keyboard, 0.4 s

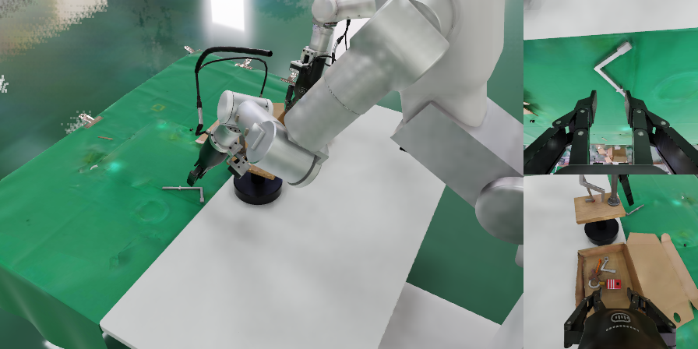R 118 951 1278, -22 94 -27, -77 0 64, 65. L -196 968 1022, -42 86 29, -56 0 -83, 35. Camera 1033, 0 68 73, 100 0 0

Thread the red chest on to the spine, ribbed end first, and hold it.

R> a4 f20 s6
